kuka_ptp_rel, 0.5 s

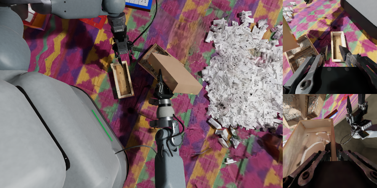R joints -46 52 -44 81 -109 -22 23, 380 53 204, 49 86 -12, -66 46 59, 14. L joints 47 -42 15 -75 -2 -23 72, 274 179 120, -28 -67 -69, -93 38 1, 38. Camera 206 -47 1233, 4 6 -100, 83 -55 0

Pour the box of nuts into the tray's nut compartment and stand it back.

R: PTP_REL {A1 -1.66, A2 1.12, A3 2.36, A4 -3.38, A5 -1.67, A6 -1.52, A7 5.30}
R: GRIP(0.0)
